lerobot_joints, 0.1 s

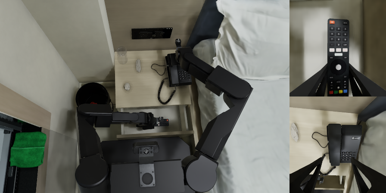R joints -99 34 109 -79 -109 -38 63, 573 -221 513, 19 1 -98, 8 -100 1, 76. L joints 55 -14 -107 92 52 -1 -45, 288 -79 235, 0 -41 -91, -100 1 0, 46. Camera 50 38 1548, 31 -6 -95, -6 -100 4
{"right_j1.pos": -98.8, "right_j2.pos": 33.6, "right_j3.pos": 109.1, "right_j4.pos": -78.9, "right_j5.pos": -109.3, "right_j6.pos": -37.7, "right_j7.pos": 63.3, "right_grip.pos": 76, "left_j1.pos": 54.8, "left_j2.pos": -14.1, "left_j3.pos": -106.6, "left_j4.pos": 91.5, "left_j5.pos": 51.9, "left_j6.pos": -0.9, "left_j7.pos": -45.0, "left_grip.pos": 46}

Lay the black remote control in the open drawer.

{"right_j1.pos": -98.8, "right_j2.pos": 33.6, "right_j3.pos": 109.1, "right_j4.pos": -78.9, "right_j5.pos": -109.3, "right_j6.pos": -37.7, "right_j7.pos": 63.3, "right_grip.pos": 76, "left_j1.pos": 54.4, "left_j2.pos": -14.0, "left_j3.pos": -106.8, "left_j4.pos": 90.5, "left_j5.pos": 51.8, "left_j6.pos": -0.9, "left_j7.pos": -44.8, "left_grip.pos": 66}
